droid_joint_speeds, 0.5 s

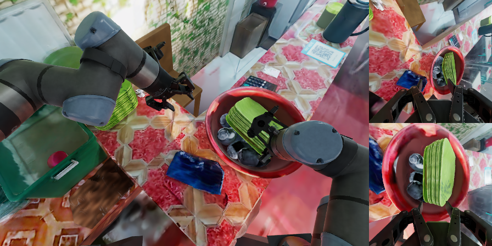R joints -34 -61 -132 -80 65 16, 351 -311 217, 32 -28 -90, 57 -70 42, 67. L joints -105 -93 -100 -62 63 -32, 475 -9 317, 10 -51 -86, 19 -83 52, 72. Camera 145 0 765, 49 -3 -87, -5 -100 0

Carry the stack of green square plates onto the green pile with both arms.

[0.00, -0.02, -0.02, 0.02, -0.01, 0.01, 0.24, -0.22, -0.47, 0.18, 0.43, -0.14, -0.39, 0.23]
